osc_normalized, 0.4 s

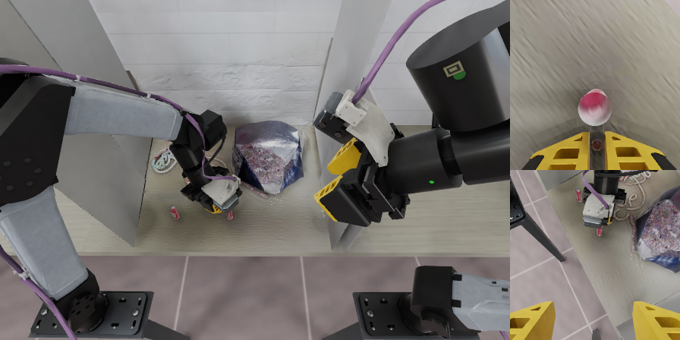R 110 -105 284, 32 60 -74, 88 -47 0, 48. L 225 80 21, -27 -34 -90, -76 65 -2, 6. Camera -81 -9 549, 62 1 -78, 0 -100 -1

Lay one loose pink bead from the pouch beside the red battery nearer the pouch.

[0.000, 0.000, 0.000, 0.000, 0.000, 0.000, -0.06, -0.016, 0.011, -0.062, 0.029, 0.045, 0.000, 0.97]
